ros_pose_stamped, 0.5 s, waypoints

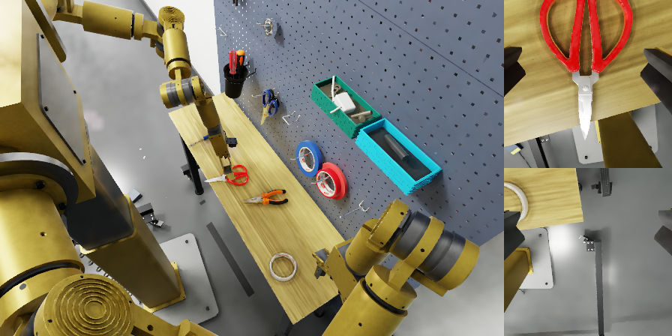R 424 -463 238, -1 -1 -100, 1 -100 1, 91. L 372 78 60, 16 -4 -99, -18 -98 1, 83. Camera 198 -560 984, 22 54 -82, 93 -38 0
right_pose: {position: {x: 0.4241, y: -0.4634, z: 0.2378}, orientation: {x: 1.000, y: 0.003, z: -0.003, w: 0.003}}
right_gripper: {position: 0.0909}
left_pose: {position: {x: 0.3715, y: 0.0781, z: 0.0602}, orientation: {x: 0.993, y: -0.088, z: 0.079, w: 0.011}}
left_gripper: {position: 0.0830}

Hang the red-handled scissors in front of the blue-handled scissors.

right_gripper: {position: 0.0903}
left_pose: {position: {x: 0.3398, y: 0.0825, z: 0.0459}, orientation: {x: 0.994, y: -0.088, z: 0.058, w: 0.007}}
left_gripper: {position: 0.0572}
